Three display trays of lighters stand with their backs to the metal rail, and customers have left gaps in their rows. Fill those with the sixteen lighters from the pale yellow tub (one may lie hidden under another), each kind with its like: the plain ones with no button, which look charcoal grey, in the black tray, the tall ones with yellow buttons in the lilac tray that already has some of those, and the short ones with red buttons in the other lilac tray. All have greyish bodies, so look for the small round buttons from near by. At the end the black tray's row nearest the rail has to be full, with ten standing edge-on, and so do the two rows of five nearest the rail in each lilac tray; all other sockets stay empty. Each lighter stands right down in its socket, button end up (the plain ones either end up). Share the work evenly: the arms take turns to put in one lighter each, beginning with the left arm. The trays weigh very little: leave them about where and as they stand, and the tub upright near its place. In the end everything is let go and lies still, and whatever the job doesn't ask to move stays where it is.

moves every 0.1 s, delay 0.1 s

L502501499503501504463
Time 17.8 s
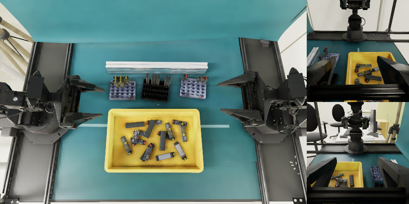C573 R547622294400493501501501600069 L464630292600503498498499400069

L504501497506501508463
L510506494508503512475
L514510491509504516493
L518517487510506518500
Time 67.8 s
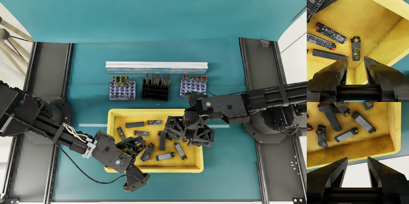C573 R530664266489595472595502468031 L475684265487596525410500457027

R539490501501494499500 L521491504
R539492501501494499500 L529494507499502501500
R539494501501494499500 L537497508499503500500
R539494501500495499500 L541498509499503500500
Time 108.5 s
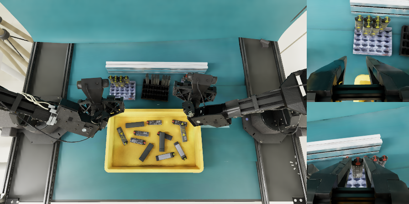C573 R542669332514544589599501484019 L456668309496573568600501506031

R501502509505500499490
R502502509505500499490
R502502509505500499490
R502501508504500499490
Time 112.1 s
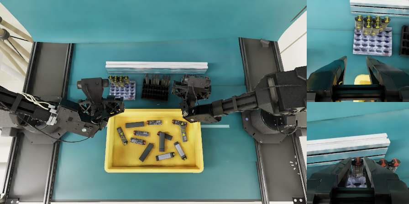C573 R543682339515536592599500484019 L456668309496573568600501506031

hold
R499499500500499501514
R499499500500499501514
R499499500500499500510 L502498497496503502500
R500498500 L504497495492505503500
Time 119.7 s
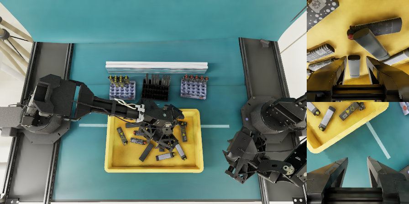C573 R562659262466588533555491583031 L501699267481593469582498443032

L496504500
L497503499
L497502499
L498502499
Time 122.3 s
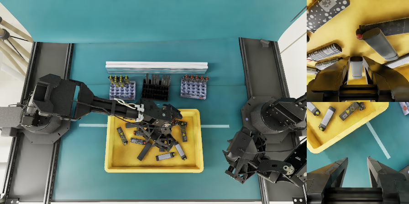C573 R562659262466588533555491583031 L498698268478593471580500440020

L503452522503510477490
L502450532504510477490
L501450541504509477490
L500451549504508477490
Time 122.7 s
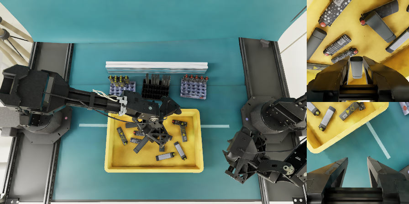C573 R562659262466588533555491583031 L497686275496597477569486429020

L499453552504508477490
L499455552505508477490
L499458552505508477490
L499463547504508479490
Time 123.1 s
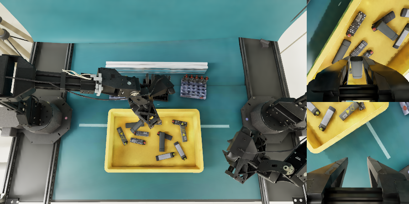C573 R562659262466588533555491583031 L494672295519596482552474418020

L500467543504507480490
L501473532503504484490
L502474531503505483490
L502475531503507481490
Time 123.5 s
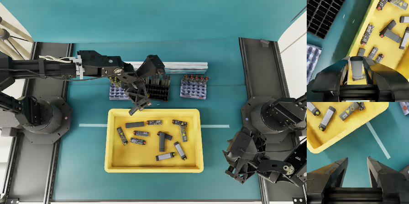C573 R562659262466588533555491583031 L492666307534592483537470412020

L503479526502504485490
L503481525502503485490
L504482521503505484490
L504483519503504485490
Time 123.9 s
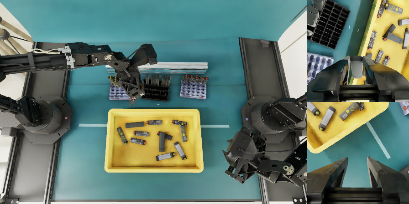C573 R562659262466588533555491583031 L492663315547586481523468408020

L505484520502503484490
L505486517502504484490
L505487515502503486490
L505488514503503486490
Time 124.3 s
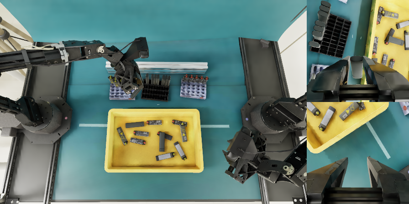C573 R562659262466588533555491583031 L492661320558579480512467406020

L505489512503505484490
L505489510502503486490
L505490510502503486490
L506491508502505484490
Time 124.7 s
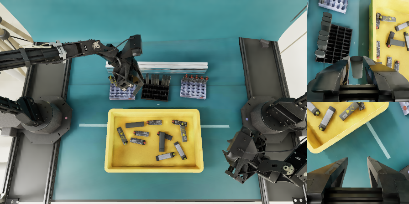C573 R562659262466588533555491583031 L492661322566571477499470405020

L506492508502505482490
L506494507502504483490
L505496506500501489490
L504496505498499495490
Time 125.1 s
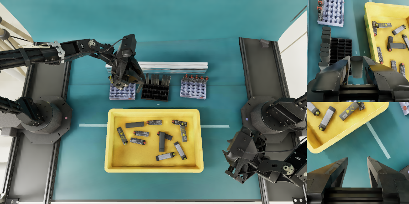C573 R562659262466588533555491583031 L493660323576559474486476404020

L503496504498498498490
L503496504
L503496504
L503496504
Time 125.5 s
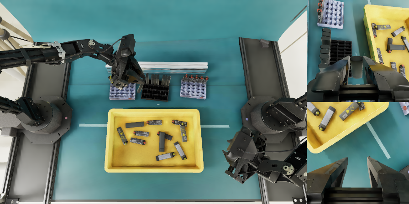C573 R562659262466588533555491583031 L493660323577559473486475404020

L502497504
L502497504
L502497503
L502497502
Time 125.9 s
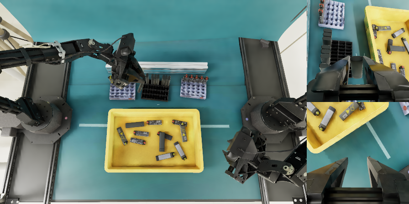C573 R562659262466588533555491583031 L493660324577558474487474404020

L502497501
hold
hold
hold
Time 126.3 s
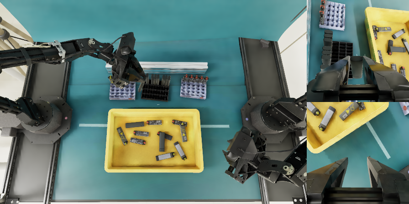C573 R562659262466588533555491583031 L494659324578558474487475404020

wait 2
R488500501499499500500 L510501503506500496490
R475500503 L520502506511499491490
R464505505497498499500 L520502504510499491490
R459509506496497499500 L516501498507500493490
R459510505495497499500 L512501496505500494490
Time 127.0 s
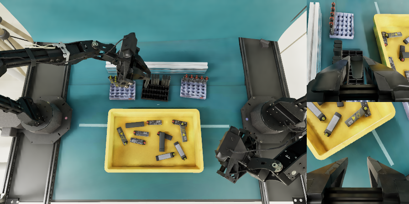C573 R552660263466589529551492585031 L500660327583552482486489402020

R459512505495497500500 L510502496505500495490
R459513504496497500500 L509502495505500495490
R460513504496497500500 L508504495504500495490
R459513505496498500500 L508506493504500495490
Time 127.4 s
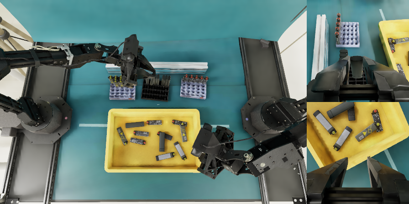C573 R538665264466591524546494588031 L504659328587547487486499401020

R459513505496498500500 L509508493504500496490
R459512505496498500500 L509508492504501496490
R460512505495498500500 L509508492504501495490
R460513505495498500500 L508508493504501495490
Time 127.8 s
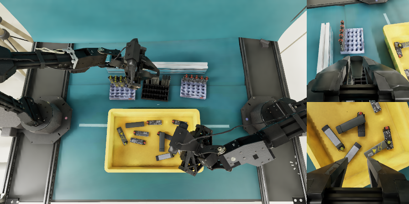C573 R524670265466592519543497590031 L508660329591541491487508401020

R463512505496498500500 L507508492503501496490
R473507504497499501500 L504507492501501497490
R478505503497499501500 L501505491
R479504502497499501500 L499504492
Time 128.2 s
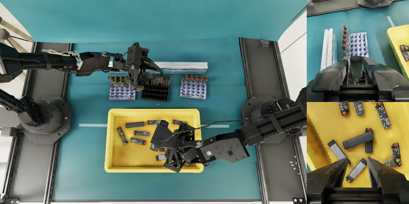C573 R515675265467593516540499592031 L510661329592538493488512402020

R480504503497499501500 L498504492
R482502504497500501500 L498504491
R485501503 L498504492
R487499503498500502500 L499503493
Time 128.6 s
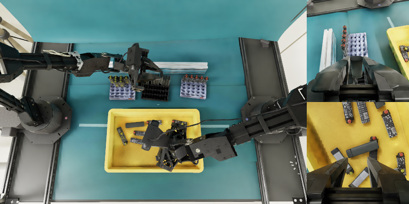C573 R509677266467594513538500592031 L510661328593537493487512401020

R489499502 L499501496
R489499503498500501500 L499501498
R489498503
R490498504498500501500
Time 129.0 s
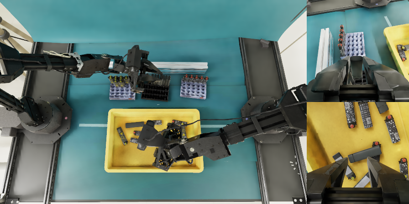C573 R506679266467594512537501593031 L510662327592538491486511402020

R494497504
R496496503
R496495502
R496494502
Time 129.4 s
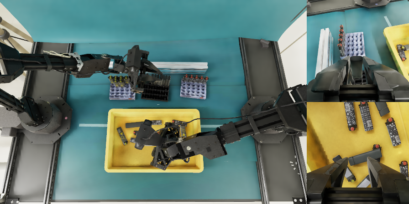C573 R505679266468594512537501593031 L510662327592538491486511402020

R497494502
R498495502
R498495502
R498496502
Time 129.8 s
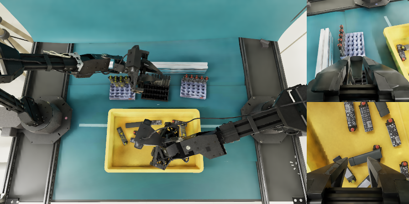C573 R505679266468594511537501593031 L510662327592538491486511402020

R499496501
R499496500
R499496499
R499496500
R500496500
R500497499
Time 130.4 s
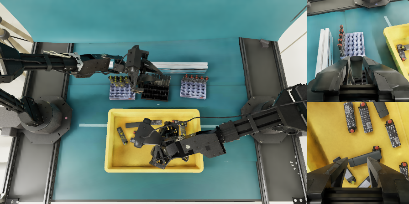C573 R504679267467594511537502593031 L510662327592538491486511402020

hold
hold
hold
R495501500501496500500 L500500504503499500490
R490503501502492500500 L500500508507499500490
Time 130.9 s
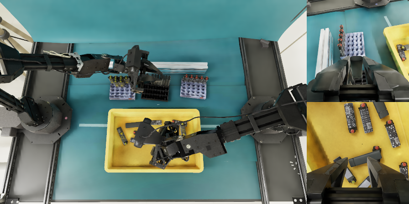C573 R504678267467594511537502593031 L510662327592538491486512402020

R480511502503486499500 L501501511508499500490
R472521504504484497500 L502502512506499499490
R477526504505483496500 L502507513503499499490
R483523503505482496500 L502511515
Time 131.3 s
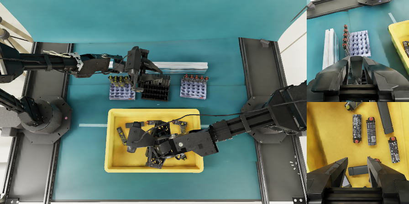C573 R497679267465593509519498598031 L510663329592538494486519403020

R492516501511467495500 L502518513
R497512500516455495500 L503521510
R499510499512466496500 L503516507
R501510498511470496500 L502515505
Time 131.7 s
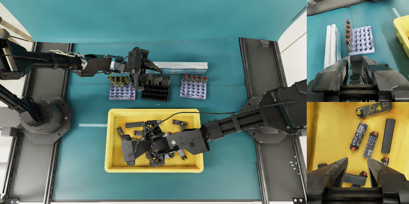C573 R494682268465593507477484596031 L510668332592538495487520403020

R502510499512468495500 L501515505
R503511500512469495500 L500516504
R503511500509476495500 L499514503
R504512500509476495500 L499513503
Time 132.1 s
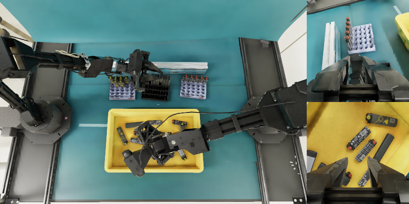C573 R493682268465593507439471574031 L510671332593537495487521403020

R504512499510472495500 L499514503
R504512500511470495500 L499514503
R505512500510473495500 L499514502
R505511500514463494500 L498510503
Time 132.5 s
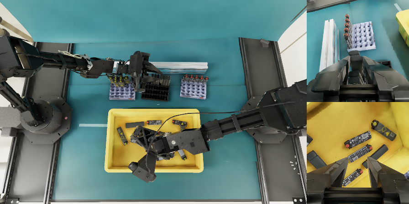C573 R493682268465593507416465542031 L511674332593537495487520403020

R505511500518451493500 L498508502
R505510501521444493500 L498506502
R505510501521444493500 L498506502
R505509502521444493500 L499505502
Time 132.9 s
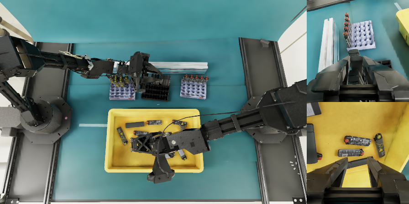C573 R493682268465593508410469470031 L511675332593537495487520403020

R505508502521443493500 L499505502
R505508502521443493500 L499504502
R505508502521444493500 L499502501
R505508501514460494500 L499502500
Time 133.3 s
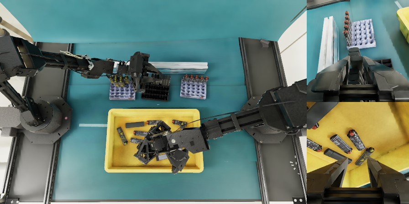C573 R492682268465593508457492410031 L510676333593537495487520403020

R504509501508475495500
R504508501503489497500
R504509501501496497500
R504508500
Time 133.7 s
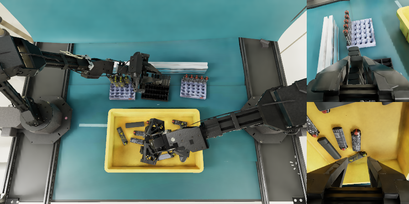C573 R492683268465593507477499403031 L510676333593538495487520403020

R504508501
R504508501
R504508502
R504508501
R503507501
R503507501
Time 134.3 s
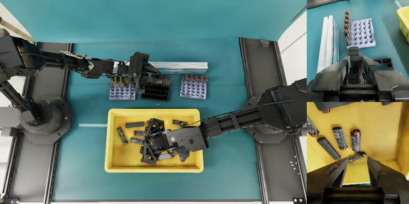C573 R493683268466594507478499403031 L510676333593538495487520403020

R502505501
R502504500
hold
hold
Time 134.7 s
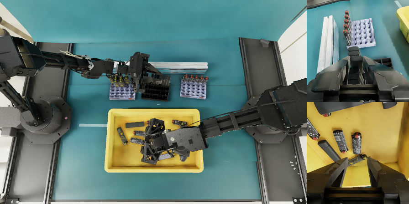C573 R493684268467594507478500403031 L510676333593538495487520403020

hold
hold
R501508500 L501503500
R501517500501500500500 L501507501500501501490
R501528500 L501506500
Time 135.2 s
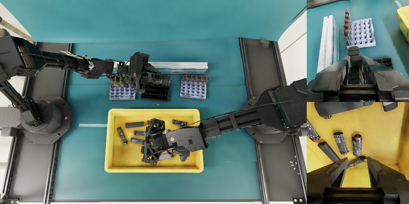C573 R494687268468594508478500402031 L510677333592538495487520403020

R500531500 L501503501
R500529499 L501502501
R499524499 L501503502
R500519498 L501503501
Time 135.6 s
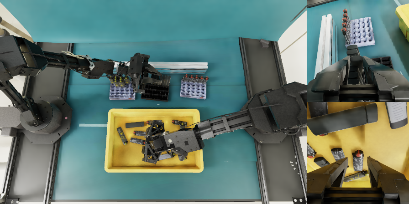C573 R494697269468594508478501402031 L510678332592538494486519403020

R500512498 L502500501
R500506499 L501501500
R500503499 L501501500
R501503499 L501501498
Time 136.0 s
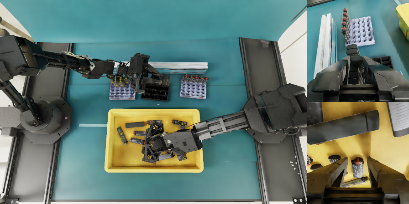C573 R493700269467594508478500402031 L510678333592538495486520403020

R501503499 L500501497
R501503499 L500501496499500501490
R501503499 L500501497497500501490
R501503499 L500501499495500501490
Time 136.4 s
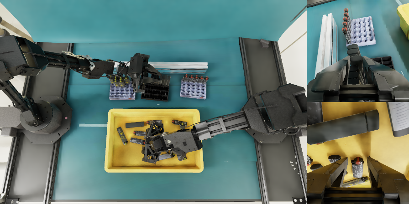C573 R493700269467594508478500402031 L510678333592538495487519403020

R502503499 L501501501494500501490
R502503500 L501501503494500502490
R502503500 L502499505494500501490
R501502499 L503498506495500500490
